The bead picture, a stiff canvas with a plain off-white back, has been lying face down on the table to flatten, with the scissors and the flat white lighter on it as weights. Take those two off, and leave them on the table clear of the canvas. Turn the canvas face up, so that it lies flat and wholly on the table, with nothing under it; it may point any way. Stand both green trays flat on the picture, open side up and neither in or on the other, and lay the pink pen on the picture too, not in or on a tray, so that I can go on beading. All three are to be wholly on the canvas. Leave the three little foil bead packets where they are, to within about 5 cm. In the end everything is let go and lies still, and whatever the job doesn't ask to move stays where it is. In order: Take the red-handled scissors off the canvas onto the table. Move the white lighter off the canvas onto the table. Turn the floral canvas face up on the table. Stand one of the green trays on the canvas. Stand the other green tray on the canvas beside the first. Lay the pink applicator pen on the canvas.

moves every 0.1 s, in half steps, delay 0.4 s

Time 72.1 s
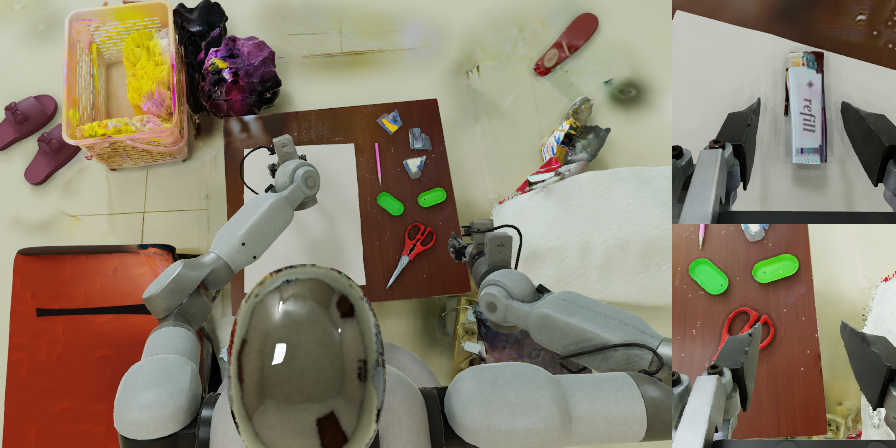C572 R572804344496578563600502504049e635696254 L463848409479582553594501535051e426764296

L502514500
L504510498
L500500500
hold
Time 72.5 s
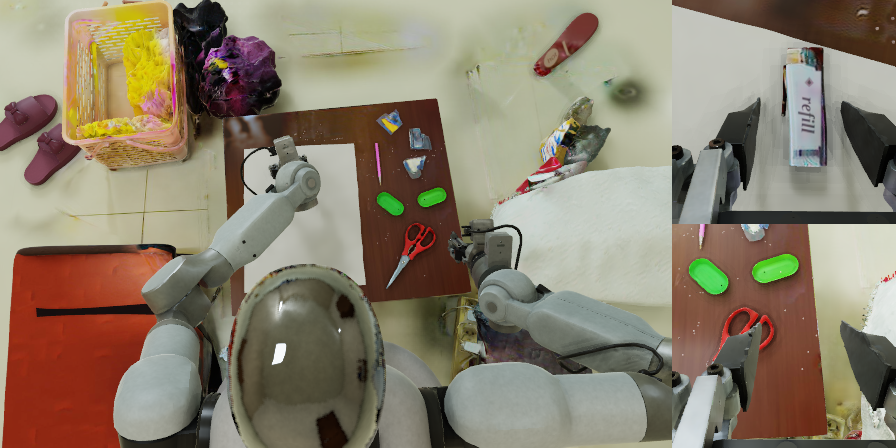C572 R572804344496578563600502504049e635696254 L463850410479582553594501535051e426763298

hold
hold
hold
L502500496
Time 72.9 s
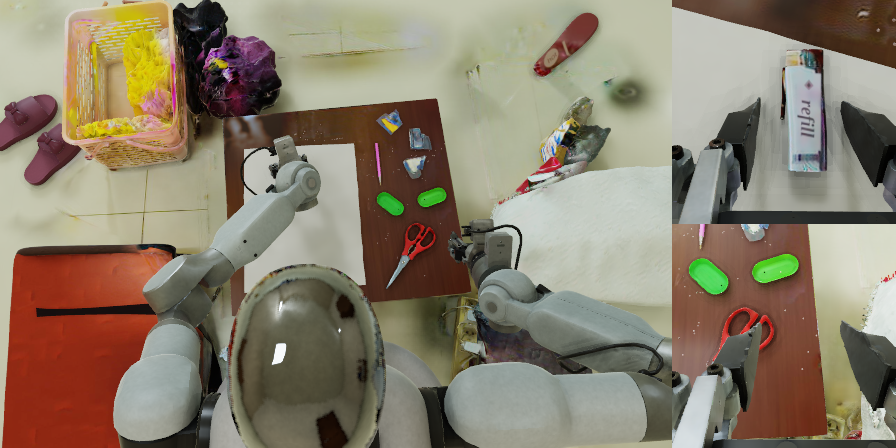C572 R572804344496578563600502504049e635696254 L463850410479582553594501535051e426763298

L504498494
L506500496500500500460
L506500498500500500460
L504500498500500500460
L502500500500500500477
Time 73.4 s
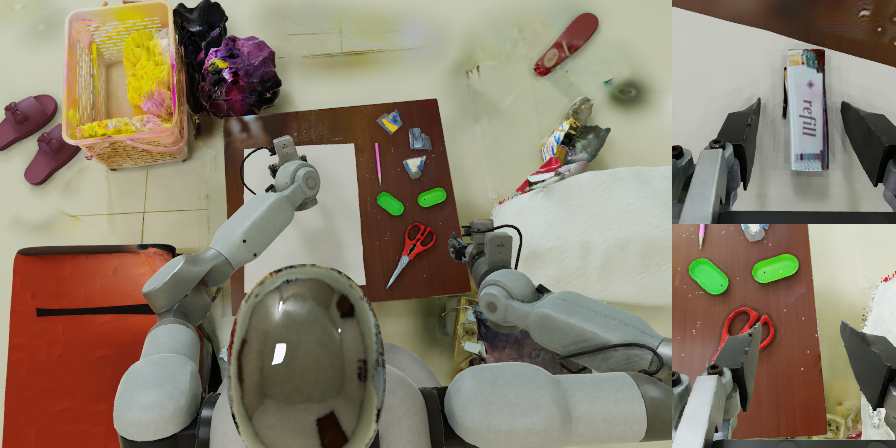C572 R572804344496578563600502504049e635696254 L463850410479582553594501535051e426763298

L504500500500500500478
L504500500500500500478
hold
hold
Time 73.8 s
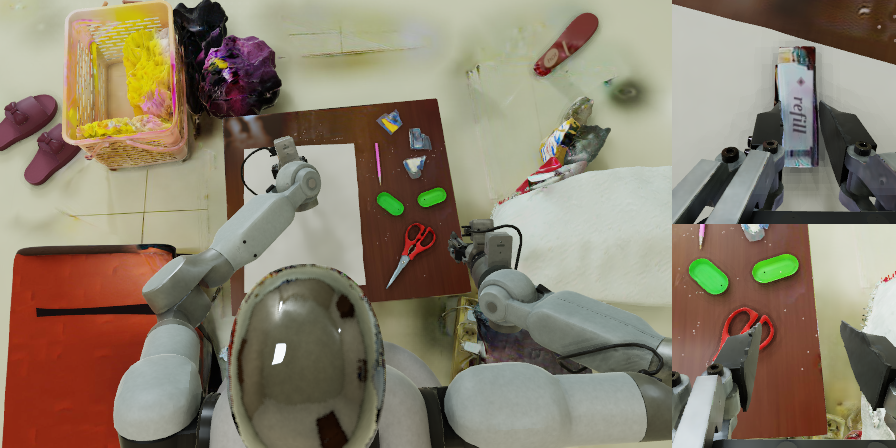C572 R572804344496578563600502504049e635696254 L463850410479582553594502535023e426763298

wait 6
L502472498
L504442496
L534440474502510498490
L565454450502518498490
L595482418500526498490
L608494407500530500490
L610500401500532500490e489512477
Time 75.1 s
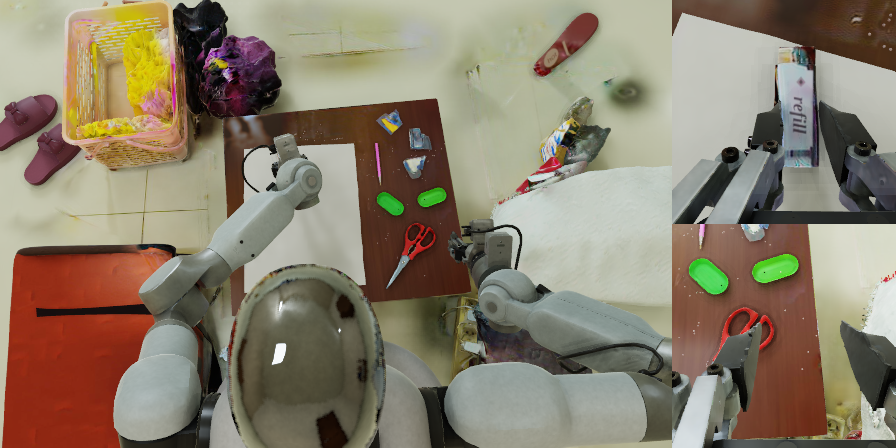C572 R572804344496578563600502504049e635696254 L464844408479582553594502535023e424763297

L610498401500532500490e493508484
L606496403500530500490
L608498401500530500490
L610500401500532500490
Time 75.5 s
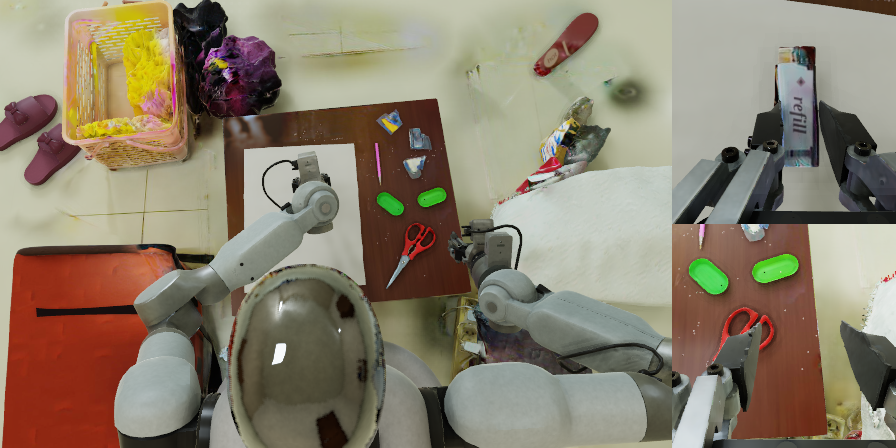C572 R572804344496578563600502504049e635696254 L485840391490582556599502515023e422766291

L610500399500532500490
L600504407500528500490
L593510414500526498490
L557536444500516500490e516502505
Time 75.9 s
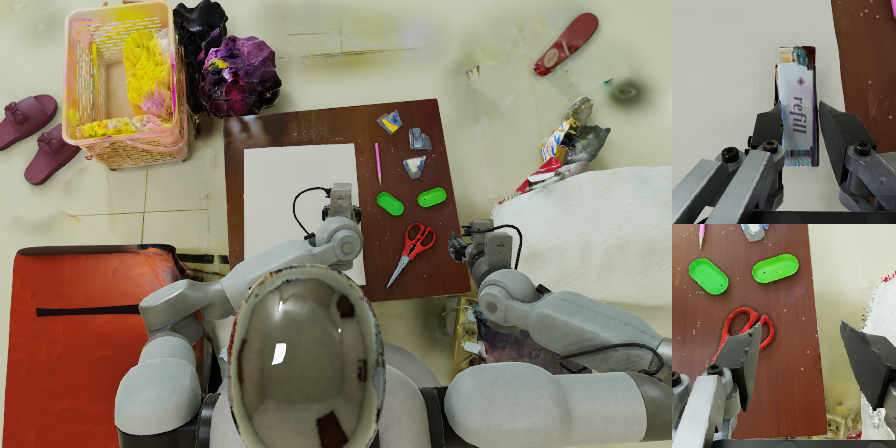C572 R572804344496578563600502504049e635696254 L504840374501582557600502497023e423768288

L526560470500508500490e512500505
L502552494
L494536500
L500516498500500502517
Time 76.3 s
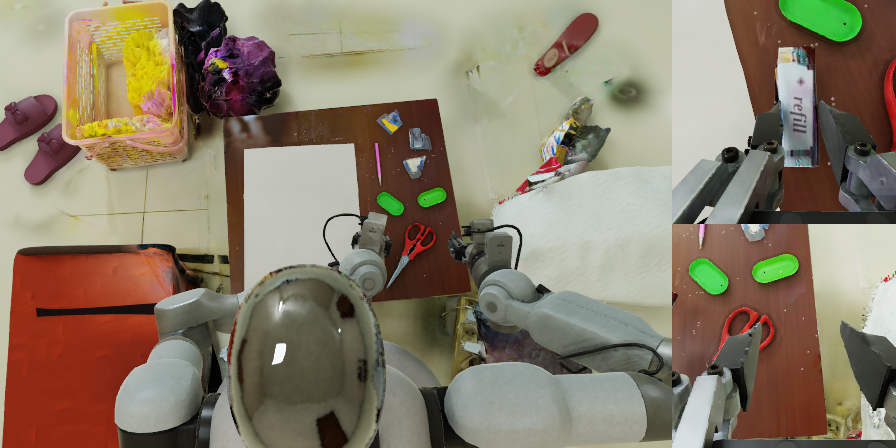C572 R572804344496578563600502504049e635696254 L526843356513582555597500477023e428771286

L498506498500500502517
L498502498500500500515
L496502498500500500506
L496502498
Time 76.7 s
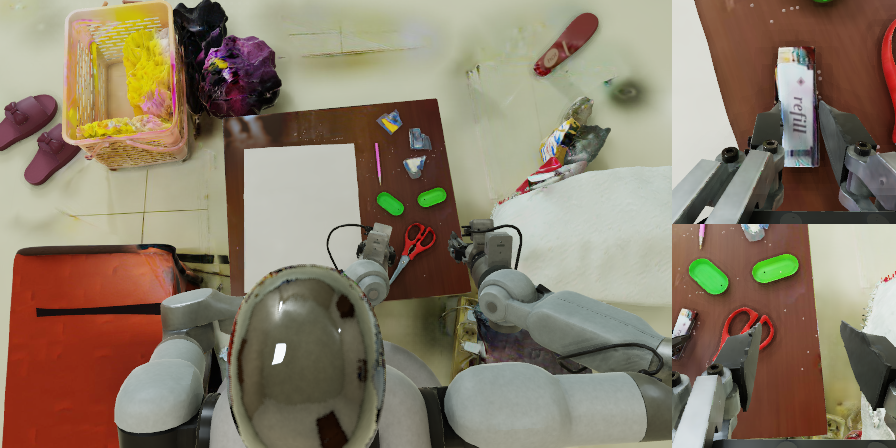C572 R572804344496578563600502504049e635696254 L526850355513582556597501476023e429771287

hold
hold
hold
hold
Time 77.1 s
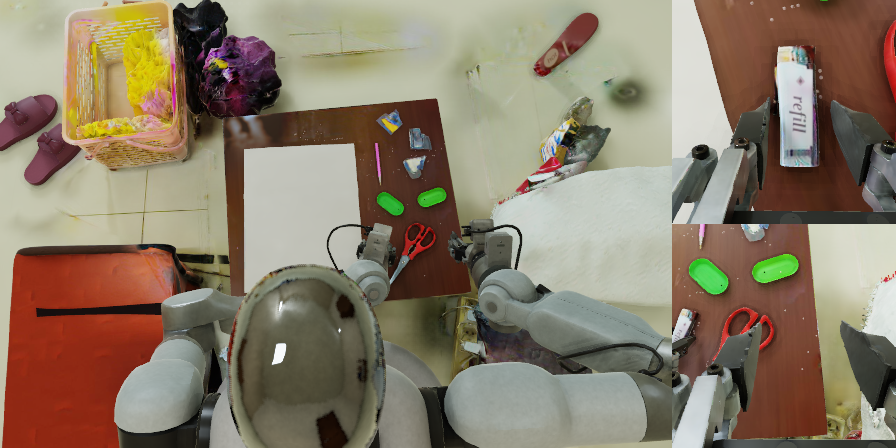C572 R572804344496578563600502504049e635696254 L526850355513582556597501476038e429771287

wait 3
L500474498
L500448498
L493444484494518506506
L476454473491534515506
L460474464489544523511e444446560
L463486454487548523509e450436569
L465504460489544523511
L470524464489538519507
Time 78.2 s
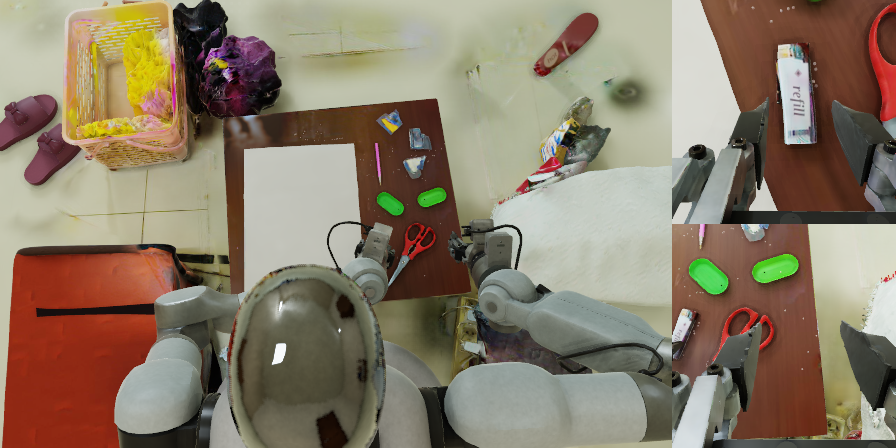C572 R572804344496578563600502504049e635696254 L522843351513585550593506465042e424767290

L485534479493522510500e495460542
L490534501500506504500e504468536
L498520506
L500506502
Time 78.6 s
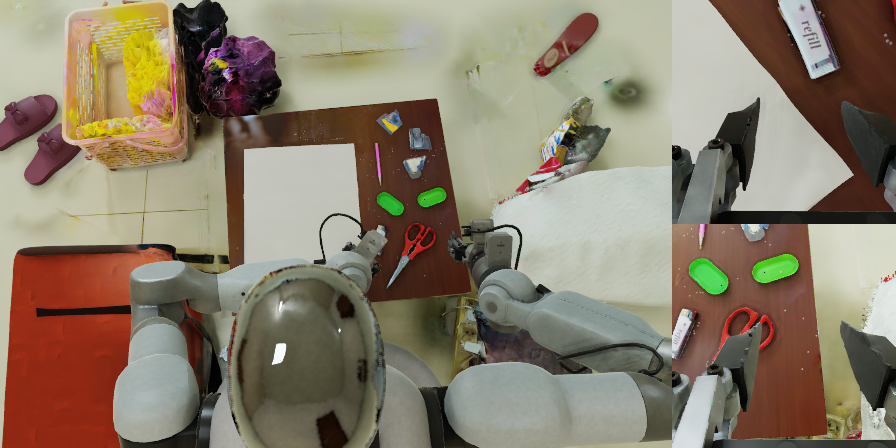C572 R572804344496578563600502504049e635696254 L516844343513591539578514440053e417759299

L504496508
L504496506
L504496506
L504496506
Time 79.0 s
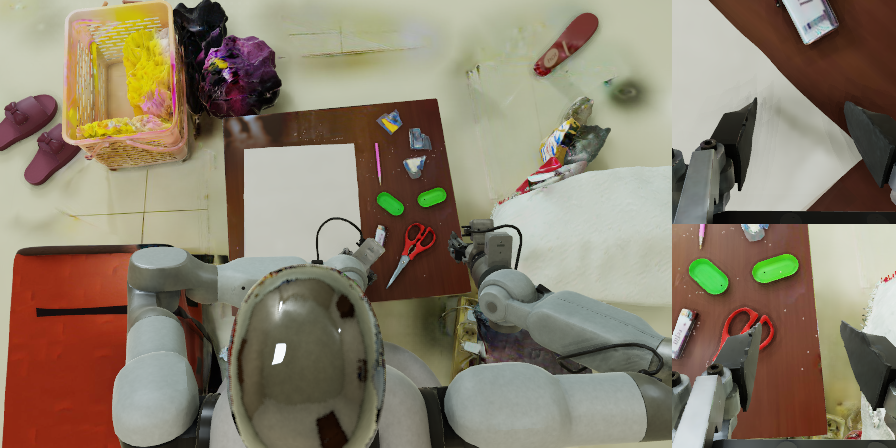C572 R572804344496578563600502504049e635696254 L514850340513592537574516435055e416754304

L504496506
L504496506
L502496504
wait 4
L500502500
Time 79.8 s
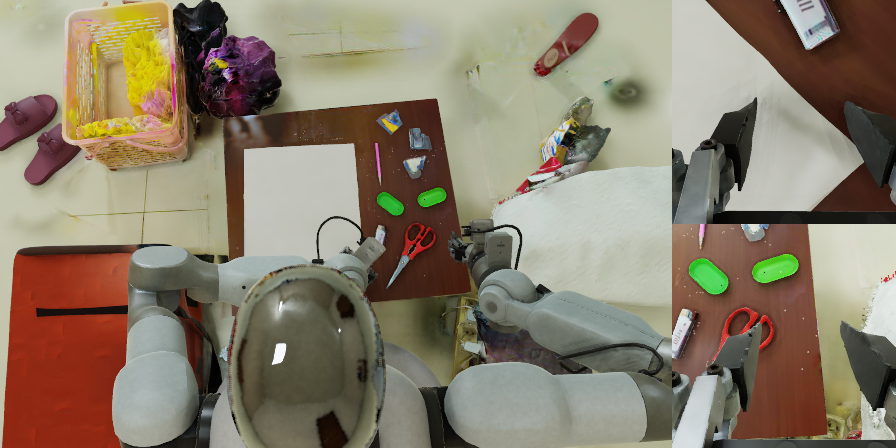C572 R572804344496578563600502504049e635696254 L514849341513592537574516435055e417754304

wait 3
L500514500
L500516500
L498510496
L494508492
L494508492
L494508492
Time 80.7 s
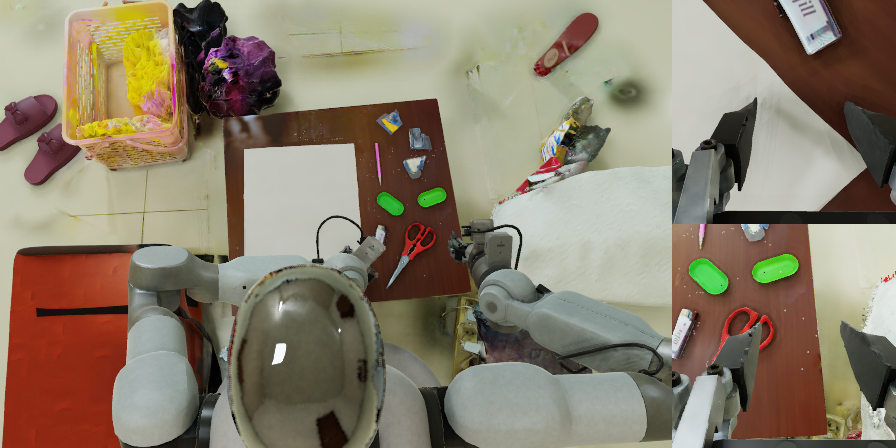C572 R572804344496578563600502504049e635696254 L515850342514592538574516435055e417754304

L487508491498502502500
L481508489496504504500
L471510488496506504500e486466527
L465512486496508504500e482454533
L457512487496510506500
L455514485496508506500
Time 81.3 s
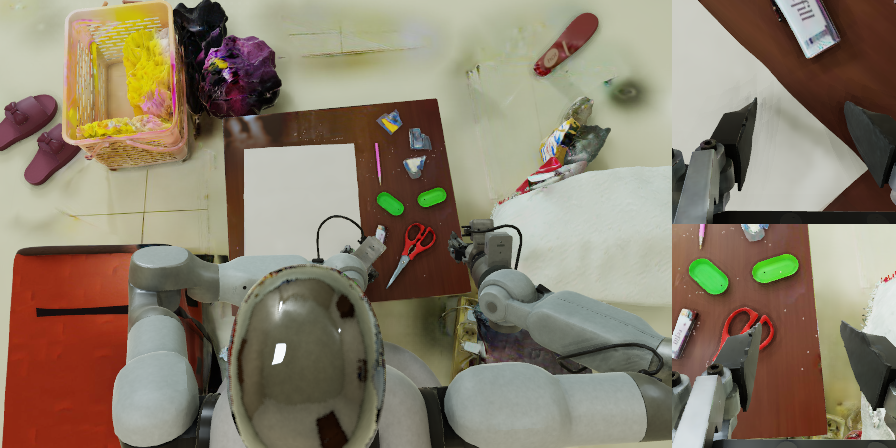C572 R572804344496578563600502504049e635696254 L515850342514592537573516434055e416752305

L455514485496508506500e483460523
L455516483496508506500e488452531
L451516483497508508500
L449516481495508508500
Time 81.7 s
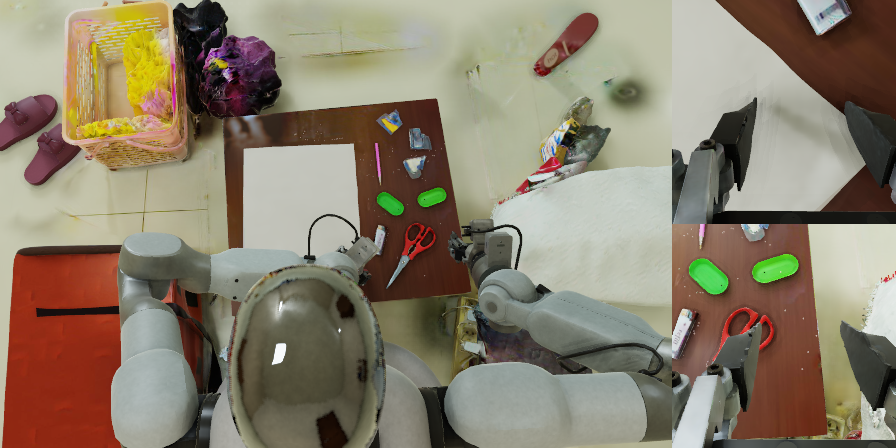C572 R572804344496578563600502504049e635696254 L511850341515592536570515430056e413747309

L444518477493510508500e485458519
L441516482495508510500e490446527
L438518470493512510500e492434535
L433514484497512510500
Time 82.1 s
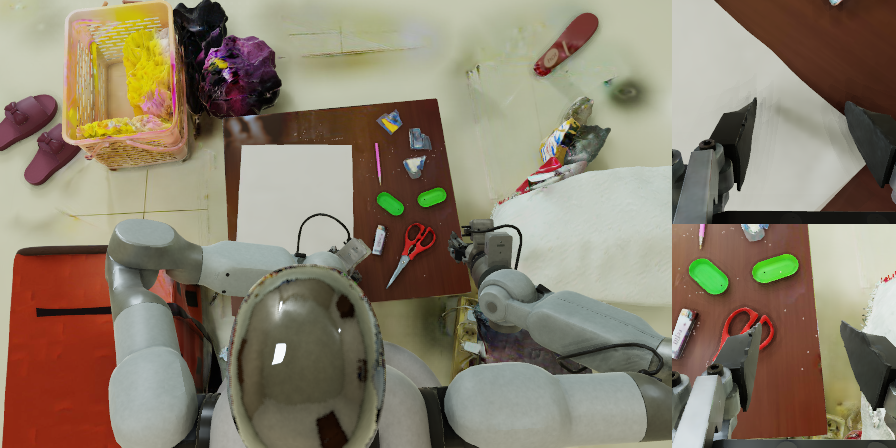C572 R572804344496578563600502504049e635696254 L506850340516593534566516427056e411739314

L449516481497508508500
L451516481495508508500e497464514
L449512479495508508500e499454520
L445514479497508508500
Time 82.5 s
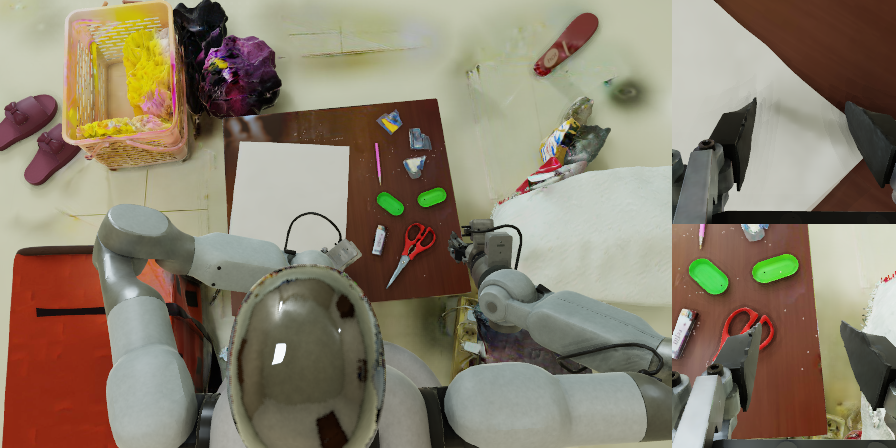C572 R572804344496578563600502504049e635696254 L499850338515594532561516423056e409731317

L449514479497508508500
L449514479495508508500e499468510
L444518475495510510500e503460514
L447516481497506510500
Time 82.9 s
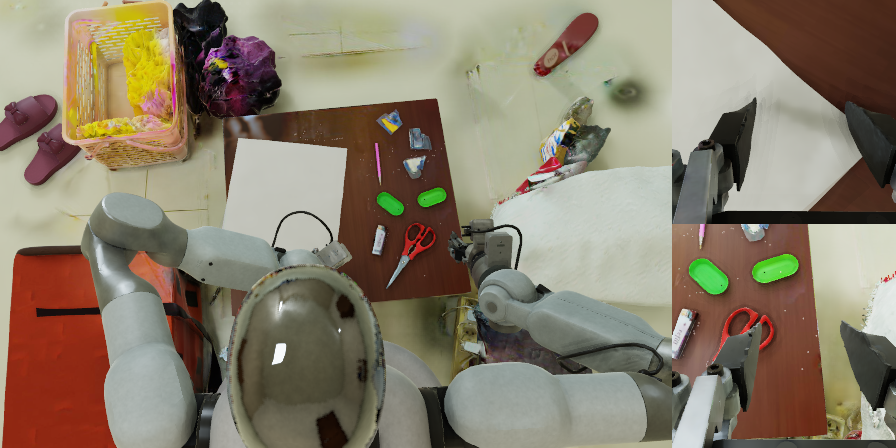C572 R572804344496578563600502504049e635696254 L494850337515594530557516419056e407724320

L446518475495508510500e505470510
L457514479495504508500e513466517
L463514482497502508500
L463514482496504506500
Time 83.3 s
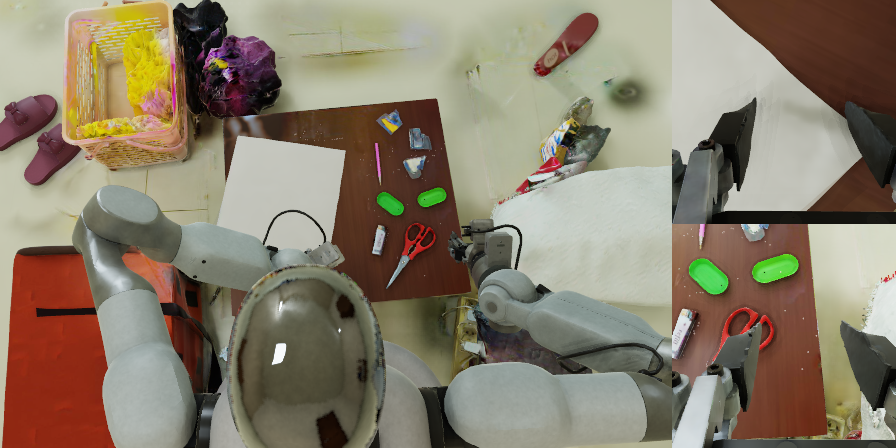C572 R572804344496578563600502504049e635696254 L489850336515595529553517417056e407719321

L461512480496504506500
L459510483497502508500e506476508
L467508484496502506500e513476511
L479506489496502504500
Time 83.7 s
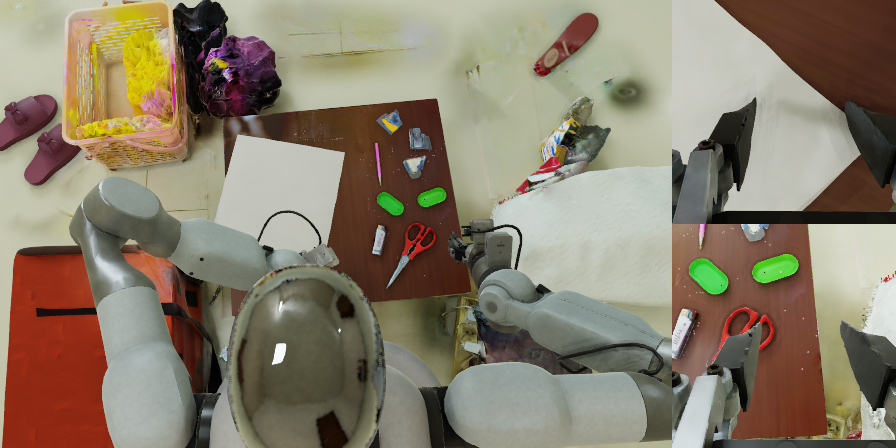C572 R572804344496578563600502504049e635696254 L486850335515595528550517415056e408715323

L485506491
L487506491
L490508493
L500500500500500500500
